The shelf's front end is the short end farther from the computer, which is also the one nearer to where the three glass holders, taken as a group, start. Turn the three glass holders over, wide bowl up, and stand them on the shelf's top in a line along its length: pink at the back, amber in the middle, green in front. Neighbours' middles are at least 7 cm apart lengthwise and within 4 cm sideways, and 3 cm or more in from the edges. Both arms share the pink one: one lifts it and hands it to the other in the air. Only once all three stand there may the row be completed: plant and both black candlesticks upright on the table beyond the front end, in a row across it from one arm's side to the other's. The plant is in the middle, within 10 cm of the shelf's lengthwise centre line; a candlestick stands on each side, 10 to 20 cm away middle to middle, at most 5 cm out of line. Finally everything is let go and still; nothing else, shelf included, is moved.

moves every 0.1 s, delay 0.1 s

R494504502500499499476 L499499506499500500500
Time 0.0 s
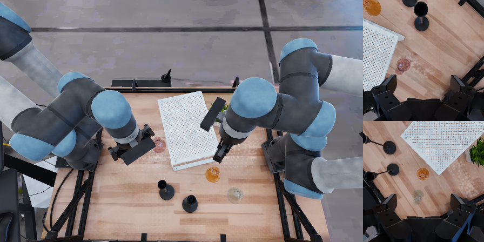C565 R531663303497600499552502585085 L459677305499600499420498440085

R489509505500497498476 L498497511497500500500
R475520511499494495477 L495494527493500501500
R465528516498492493491 L493492538490500502500
R453538520498489490500 L492491554486499502500
R449541522498488489500 L491491560484499501500
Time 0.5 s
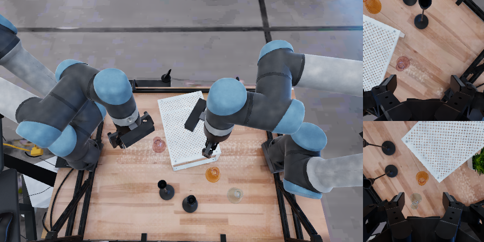C565 R521670307504600498545500589061 L458674315497599489420492441085

R446543523498487489500 L492495565482499500500
R446543524497488489500 L493498565481499499500
R446543523497488489500 L494505565480498494500
R447543523497488489500 L493508564479496490500
R447543523498487489500 L489513559481494484500
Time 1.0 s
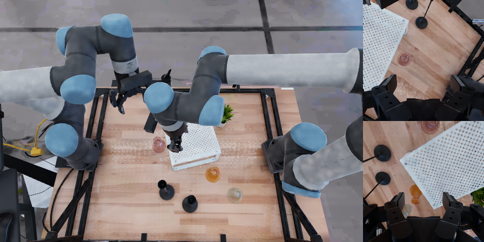C565 R496690318521598497526498596061 L455673345502592460420478444085

R448544524498487489500 L486514554482493480500
R448544524498487489500 L483515549483491476500
R449545523497488489500 L482515547483490475500
R453542521498489489500 L482515542485490476500
R458540519498490490500 L482514539486490476500
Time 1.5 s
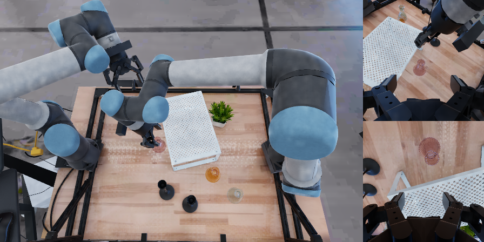C565 R471709329537593499506498600061 L448678369538570440422489439085

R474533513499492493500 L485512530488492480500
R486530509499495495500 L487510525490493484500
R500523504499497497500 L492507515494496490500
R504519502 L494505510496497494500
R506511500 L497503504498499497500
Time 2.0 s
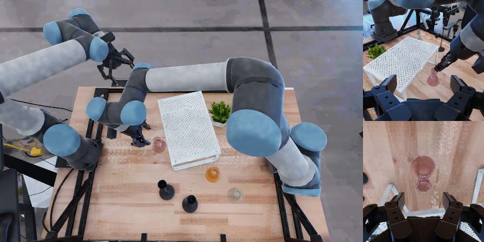C565 R461722334545589502497500600061 L443682381560547436427500431085

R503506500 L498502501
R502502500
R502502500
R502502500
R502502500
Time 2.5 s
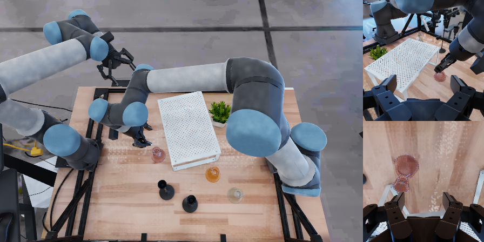C565 R462724334545589501496500600061 L442683382562545436428501431085

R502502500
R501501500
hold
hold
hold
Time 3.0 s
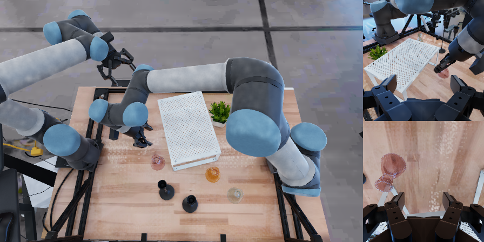C565 R463724334546589501496500600061 L442683382562545436428500431085

hold
R499499494500502500500
R498497488500504500500
R495492472500507500500
R493489460500510500500
R493488455500511500500
R494491459500510500500
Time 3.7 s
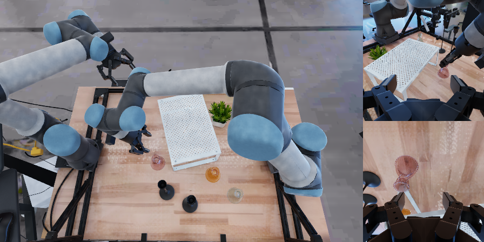C565 R461721323546589497506500600061 L442683382562545436428500431085

R499500472500506500500
R502507482500504500500
R506512492
R506512495
R504508497
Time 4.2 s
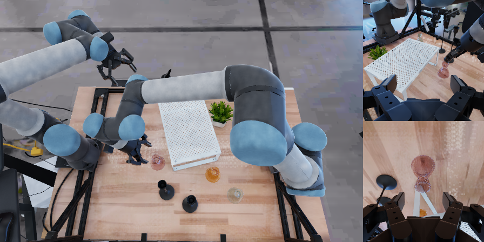C565 R462723314546589493514500599061 L442683382562545436428500431085

R501502498
R499498498
R499498499
R499498499
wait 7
R504507499
R507515499
R512524498
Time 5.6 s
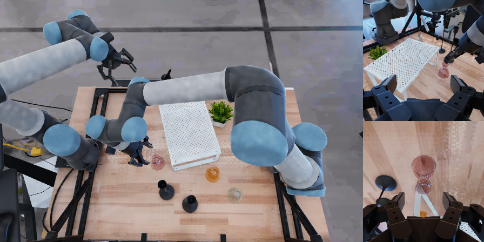C565 R463726313545589493514500599061 L442683382562545436428500431085

R514529498
R514527498
R511522499
R508515500
R506512500
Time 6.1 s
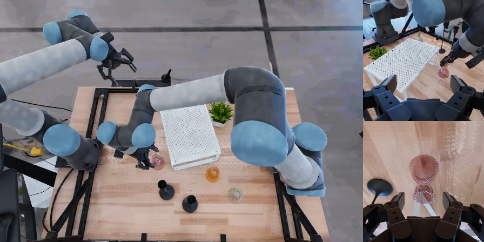C565 R468735312545589493514500599061 L442683382562545436428500431085

R504508500500500500460
R502505500500500500460
R502503501500500500460
R501502501500500499460
R502494500500500499464 L505500495
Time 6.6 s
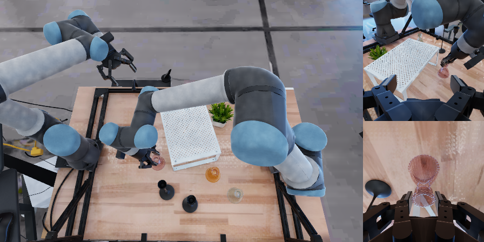C565 R469737312544589493514500599036 L442683382562545436428500431085

R501485500500500499464 L510499489
R503476503503502505464 L524498473
R504472505506503511490 L535497461
R509467510511507522490 L543496450
R512464513514510529490 L545495449
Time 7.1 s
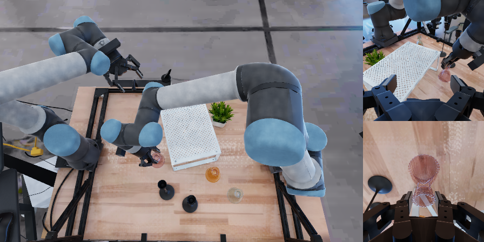C565 R470728313537593497517497598036 L452683371562545436428500431085

R514462516517513535490 L541496452
R514462516518513535490 L537498458
R515463517518513535490 L525502471
R517464517518513535490 L517505481
R518465517518513535490 L507504492
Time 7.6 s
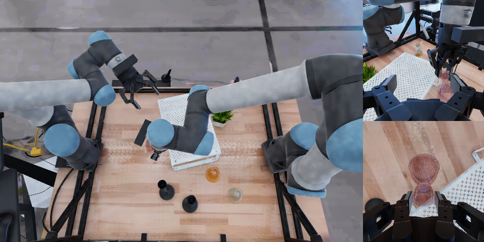C565 R476712320485597521541487590036 L468682353562545436428500431085

R519465517518513535490 L503502497
R520465517518513535490
R521465517518513535490
R519470514516512530490
R517475512513510525490
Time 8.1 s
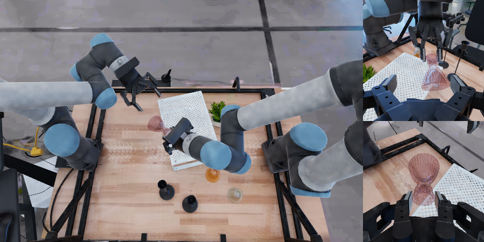C565 R485695328445565553565493576036 L469683352562545436428500431085

R512485509509507517490
R509491506506504511490
R504498503503502504490
R502500501
R501502500
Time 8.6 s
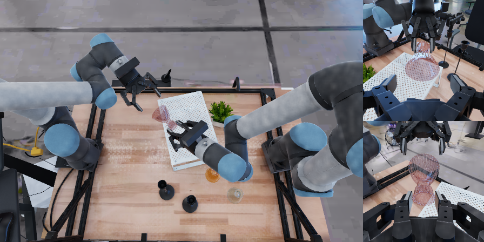C565 R489689331438545564572500569036 L469683352562545436428500431085

R501502500
hold
R500502501
hold
hold
hold
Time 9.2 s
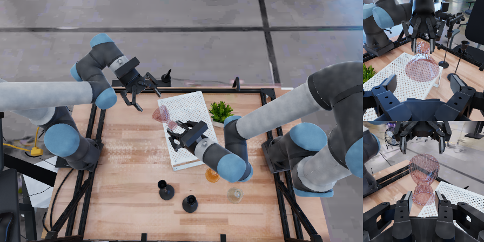C565 R489689331438545564572500569036 L469683352562545436428500431085

hold
L505502495
L510506491
L515510485
L517513483
L515513484
L512512487
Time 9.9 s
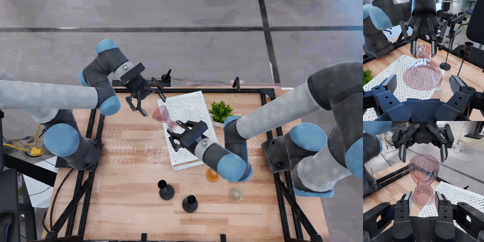C565 R489689331438545564572500569036 L475686347562545436428501431085

L507508492
L504506494
L501504498499500501460
L500504499499500501460
L499503500499500501460
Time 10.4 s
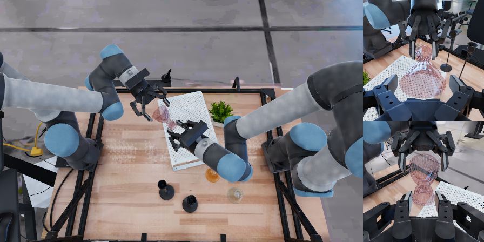C565 R489689331438545564572500569036 L478688344562545436428501431076

L499502500500500501460
R501500500500500500525 L499502500500500501460
R501499500500500500525 L499501500500500501460
R506496494500500500525 L500502502503502502490
R511492489500500500520 L502503504507503503490
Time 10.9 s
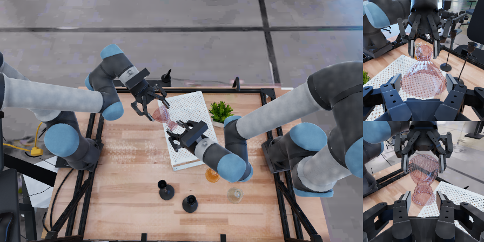C565 R489689331438545564572500569047 L478689344561546436428500431069

R516493483502496496508 L507504510516508505490
R518497482503491491500 L511504514523511507490
R522507477508480480500 L514504519530515509490
R525514473511471472500 L515505521533515510490
R528520470515464466500 L516505523535516510490
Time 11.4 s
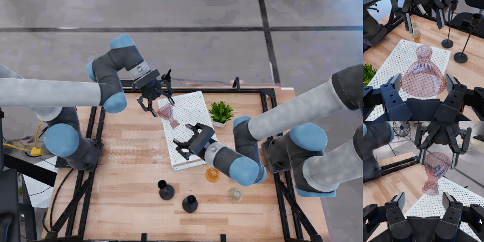C565 R497689323437552557559484579061 L482691350546571447418511445069

R530522470515462464500 L516505523535516510490
R530524471516462463500 L517505523535517511490
R530524471515462462500 L517505523534517511490
R530524472516462463500 L517506523534517512490
R530523472515461463500 L516506523534516511490
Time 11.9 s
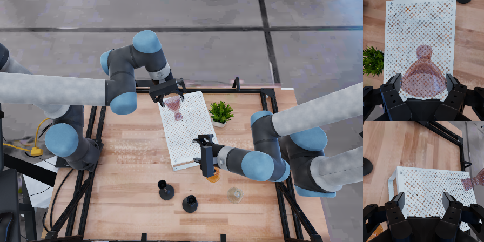C565 R511700310447576537484448584061 L490693361521597486404518478069

R529523472515461463500 L517506523535516511490
R529523472515462462500 L517506523534516511490
R529523473516462463500 L515507520530514510490
R529523474516462463500 L513508517525512509490
R527522476514465466500 L508513510516508505490
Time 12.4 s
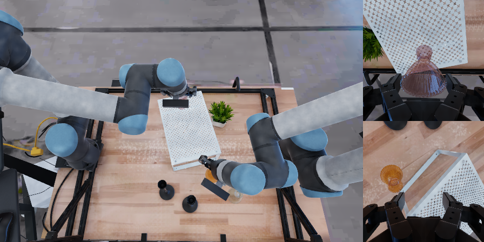C565 R524711298478591535415465539061 L497696371508594534400505508069

R524522479513468469500 L504518506509505504490
R517520487509477478500 L500518502503501502490
R512518493506484484500 L500516501
R506516501503493493500 L500509500
R502516504501497497500 L500505500
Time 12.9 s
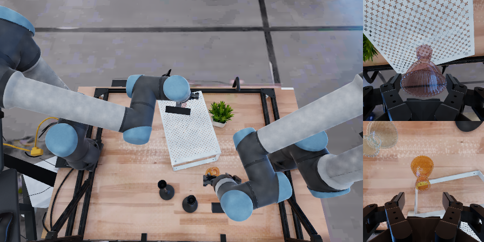C565 R533721292498589545400499498061 L499702373506589545401500514069

R500510504
R500504501 L499502500
R501500500 L499502500
hold
hold
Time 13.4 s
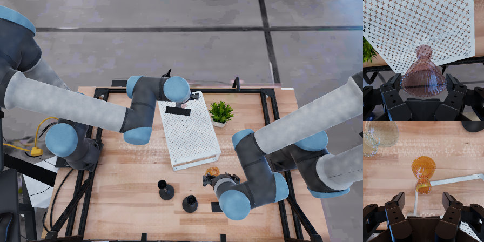C565 R533724293498589545400500497061 L499703373506589545401499514069

hold
L500501500
L500502500
L500503500
L500503500
L500503500
hold
L500502500
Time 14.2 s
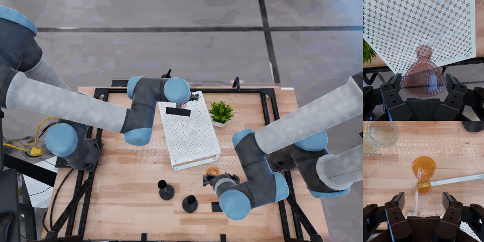C565 R533724293498589545400500497061 L499704373505589545401499514069

L500502500
L500500500
hold
hold
hold
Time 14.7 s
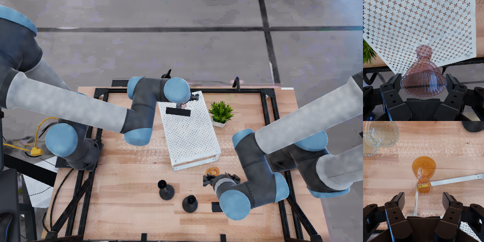C565 R533724293498589545400500497061 L499704373506589545401499514069

hold
R500508504 L500500500500500500516
R499515509 L500500500500500500516
R499525514 L500499500500500500516
R498529517 L500499500500500500510
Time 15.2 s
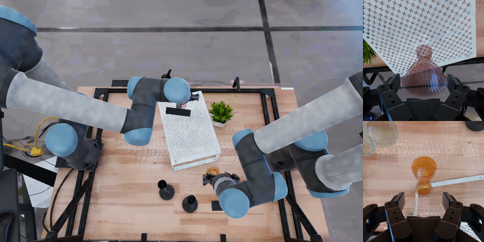C565 R533727294498589545400500497061 L499704373506589545401499514079

R499527515 L500494497
R499521512 L500489495
R499514508 L499481490498499499500
R499510506 L499478487497499498500
R499505504501500500460 L498480481490496496500
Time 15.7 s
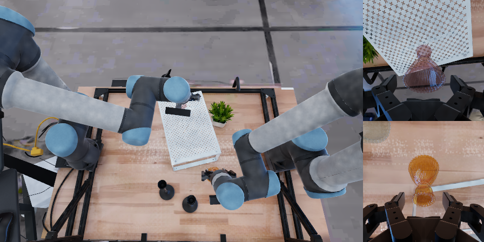C565 R533737300498589545400500497061 L498700371505590544401499513085

R500502502501500500460 L498484478484494494500
R500500501500500500460 L497488473476491492500
R500500501500500499460 L496489470472490490500
R500491501500500499464 L496490469470488489500
R499483501500500500464 L496490469470488489500
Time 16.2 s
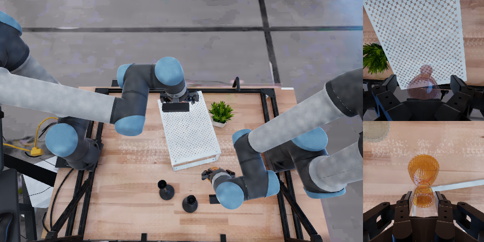C565 R533737300499589545400500497036 L497695359512598514401512500085

R497475498497505506464 L496491470470488490500
R496475495495510510490 L496491470470489490500
R493472490490522521490 L496491471469488490500
R490470488486530529490 L496492471470488490500
R487467489483537536490 L496492471470488490500
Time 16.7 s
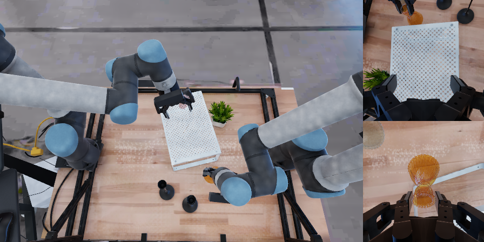C565 R531727298491592539402484515036 L495691344529591471406521473085

R486467492483538537490 L496492471470489490500
R486468495484539538490 L496491472470489490500
R486469496484539538490 L496492473470489490500
R486469498484539538490 L497493475473489492500
R485468498484539537490 L497495478476490493500
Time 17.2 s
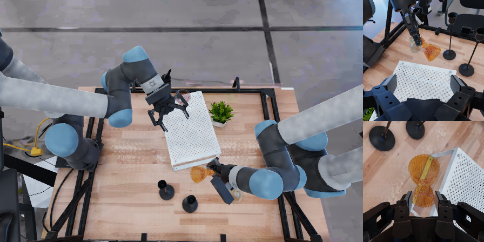C565 R525712295457585531453449572036 L494688330550562440416517448085

R486468499484539537490 L497496481479492494500
R486469499485539537490 L497496482481493494500
R486469500485539538490 L498496483482494495500
R486469500485539538490 L499497483483494495500
R488472500486534534490 L500499484486495496500
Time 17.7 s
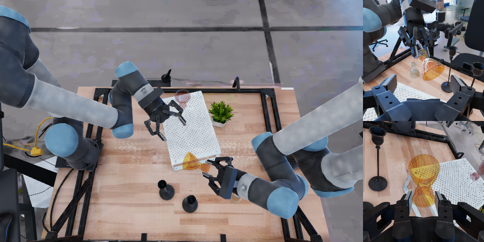C565 R519698294437561548535466588036 L493685322563535431425506435085

R489476500487530530490 L502500485489496497500
R492484500491520520490 L505501489494498499500
R495489500494514513490 L507503491497499500500
R498495500498506505490 L505502496
R498497499499503503490 L502501498
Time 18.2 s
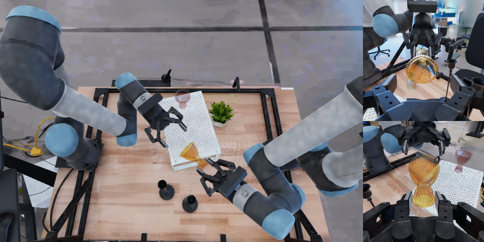C565 R516690295438546564571499570036 L494685316567524430428500431085

hold
hold
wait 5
L506502496
L512504490
L519507483
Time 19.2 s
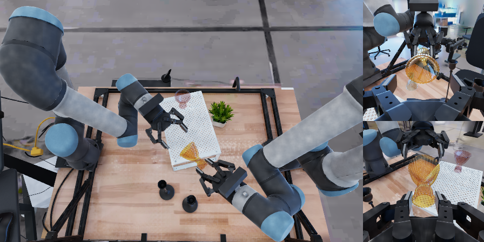C565 R515689294438545564572500569036 L496686315567524430428500431085

L522509480
L520509482
L516507485
L510504490
L507503492
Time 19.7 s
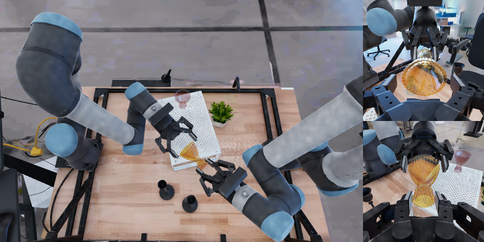C565 R515689294438545564572500569036 L504689307567524430428500431085

L503502497500500500460
L501501499500500500460
L500500500500500500460
L500500500500500500460
R500500500500500500525 L500500500500500500460
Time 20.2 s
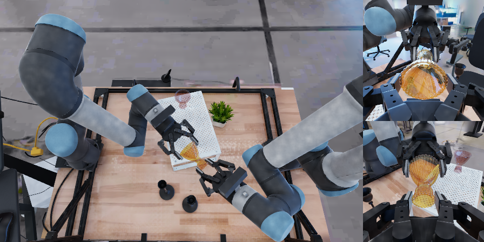C565 R515689294438545564572500569036 L505689306567524430428500431069

R501500500500500500525 L500500500500500500460
R506496495500500500525 L500501504503500503490
R511492489500500499520 L500502507506500505490
R516494485500496494508 L499502514511500510490
R517499484500492490500 L499503519515500513490
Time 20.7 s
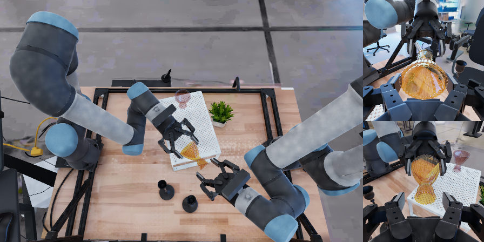C565 R518688292439546564572499569061 L505690308566531431428500431069

R520510484499484478500 L498502523518500516490
R523518483499478469500 L499502524519501516490
R525525483498473461500 L499502526520501518490
R525527483498472460500 L499502528522501519490
R525528484498472459500 L499502531524500522490
